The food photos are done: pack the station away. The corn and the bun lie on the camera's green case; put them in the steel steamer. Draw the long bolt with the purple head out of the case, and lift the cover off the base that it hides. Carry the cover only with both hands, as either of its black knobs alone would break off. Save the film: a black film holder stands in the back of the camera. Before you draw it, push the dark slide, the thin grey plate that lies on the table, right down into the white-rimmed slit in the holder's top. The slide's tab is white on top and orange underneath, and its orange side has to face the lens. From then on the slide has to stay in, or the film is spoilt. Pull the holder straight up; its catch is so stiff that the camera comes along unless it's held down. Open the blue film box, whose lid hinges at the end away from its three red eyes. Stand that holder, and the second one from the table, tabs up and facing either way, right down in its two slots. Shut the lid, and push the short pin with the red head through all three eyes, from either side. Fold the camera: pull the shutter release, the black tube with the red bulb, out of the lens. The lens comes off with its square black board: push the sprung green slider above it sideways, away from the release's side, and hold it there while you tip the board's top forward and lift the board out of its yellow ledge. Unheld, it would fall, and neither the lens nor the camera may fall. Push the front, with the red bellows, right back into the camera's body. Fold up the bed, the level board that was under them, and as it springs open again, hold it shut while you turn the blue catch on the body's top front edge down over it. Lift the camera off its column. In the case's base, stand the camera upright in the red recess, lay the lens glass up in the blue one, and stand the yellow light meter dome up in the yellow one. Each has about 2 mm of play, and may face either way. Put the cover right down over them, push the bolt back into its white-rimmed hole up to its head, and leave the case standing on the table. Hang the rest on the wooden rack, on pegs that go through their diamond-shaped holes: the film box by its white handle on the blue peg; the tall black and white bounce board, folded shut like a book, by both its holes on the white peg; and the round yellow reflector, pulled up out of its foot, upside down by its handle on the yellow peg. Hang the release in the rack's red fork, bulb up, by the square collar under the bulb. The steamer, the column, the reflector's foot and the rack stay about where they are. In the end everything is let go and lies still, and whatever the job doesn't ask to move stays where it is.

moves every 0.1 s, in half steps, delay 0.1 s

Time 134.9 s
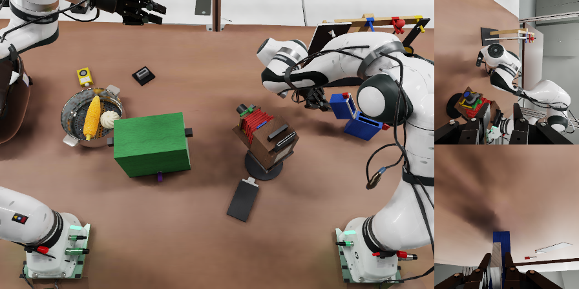C565 R611753403574558466542500591027e606641346 L465650415591542498542409499034e370603302

hold
R498500496
R498500496
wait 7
R480484507
R458466517
R439448526
R425438532500502504500
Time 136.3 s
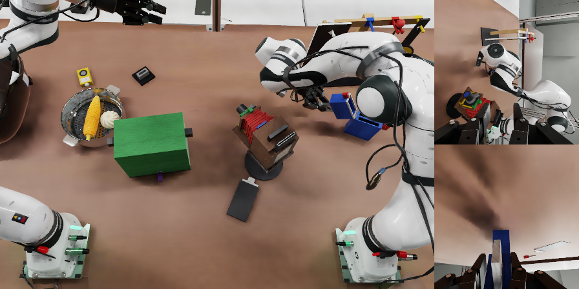C565 R608751404574558467541499591036e605640345 L465650415591542498542409499034e370603302

R435418522500506516512
R452402507503510528512
R480378491505514540512
R503354476507516548500
R525346463510516554500
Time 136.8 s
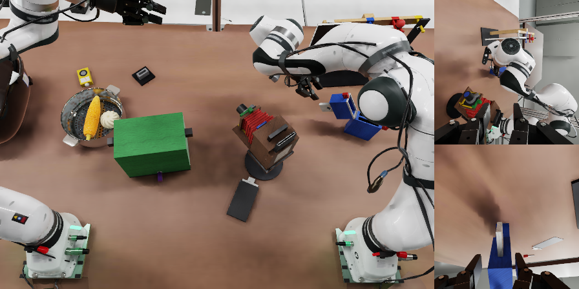C565 R599734409567566467543501590048e605635341 L465650415591542498542409499034e370603302

R541354453512516556500
R560378442514520554500
R574402436515522552500
R582438438513522544500
R586462442513524538500
